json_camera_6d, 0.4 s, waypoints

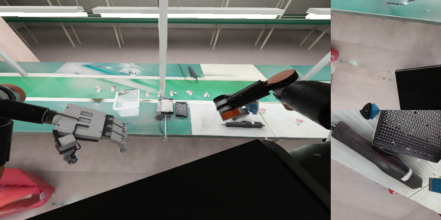R 518 20 810, 8 96 26, -99 6 10, 112, tips -99 -36 149, -154 -187 136, -117 -194 137, -73 -187 139. L -285 154 429, -50 63 60, 65 -19 74, 135, tips -104 39 146, -151 196 132, -122 214 131, -90 226 131. Base. Head -17 49. Camera 696, 0 -65 -76
{"right": {"position": [0.518, 0.020, 0.810], "rotation": [-0.084, 0.263, -0.961, -0.993, 0.058, 0.103], "gripper": 0.112, "thumb": [-0.099, -0.036, 0.149], "index": [-0.154, -0.187, 0.136], "middle": [-0.117, -0.194, 0.137], "ring": [-0.073, -0.187, 0.139]}, "left": {"position": [-0.285, 0.154, 0.429], "rotation": [-0.576, -0.756, 0.311, 0.649, -0.191, 0.737], "gripper": 0.135, "thumb": [-0.104, 0.039, 0.146], "index": [-0.151, 0.196, 0.132], "middle": [-0.122, 0.214, 0.131], "ring": [-0.090, 0.226, 0.131]}, "base": [0.000, 0.000, 0.000], "head": [-0.298, 0.851]}

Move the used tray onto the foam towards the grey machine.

{"right": {"position": [0.518, 0.011, 0.801], "rotation": [-0.084, 0.264, -0.961, -0.993, 0.057, 0.102], "gripper": 0.109, "thumb": [-0.100, -0.036, 0.149], "index": [-0.154, -0.187, 0.136], "middle": [-0.108, -0.181, 0.141], "ring": [-0.078, -0.195, 0.139]}, "left": {"position": [-0.285, 0.154, 0.429], "rotation": [-0.576, -0.756, 0.312, 0.649, -0.191, 0.737], "gripper": 0.136, "thumb": [-0.103, 0.039, 0.146], "index": [-0.151, 0.196, 0.132], "middle": [-0.122, 0.213, 0.131], "ring": [-0.089, 0.225, 0.132]}, "base": [0.000, 0.000, 0.000], "head": [-0.296, 0.849]}
